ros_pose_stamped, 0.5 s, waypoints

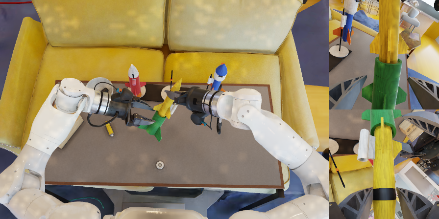R 467 -20 534, 44 69 -57, -41 72 56, 30. L 414 56 447, 0 -91 -41, -90 -18 39, 59. Camera -14 3 1459, 41 0 -91, 5 -100 2
right_pose: {position: {x: 0.4671, y: -0.0202, z: 0.5343}, orientation: {x: -0.112, y: 0.880, z: 0.355, w: 0.295}}
right_gripper: {position: 0.0298}
left_pose: {position: {x: 0.4140, y: 0.0564, z: 0.4468}, orientation: {x: 0.711, y: -0.446, z: 0.291, w: 0.459}}
left_gripper: {position: 0.0591}

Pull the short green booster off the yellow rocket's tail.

right_pose: {position: {x: 0.4683, y: -0.0206, z: 0.5356}, orientation: {x: -0.112, y: 0.879, z: 0.355, w: 0.297}}
right_gripper: {position: 0.0000}
left_pose: {position: {x: 0.4137, y: 0.0256, z: 0.4307}, orientation: {x: 0.688, y: -0.470, z: 0.315, w: 0.455}}
left_gripper: {position: 0.0604}
